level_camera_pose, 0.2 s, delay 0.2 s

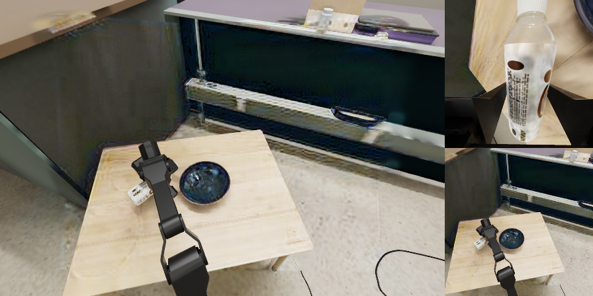R -253 667 394, -37 87 34, 65 50 -57, 60. Camera 738, 2 76 65, 100 -2 0
R437667349463587534565550443060

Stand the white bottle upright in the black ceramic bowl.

R443652346457571556575562479020
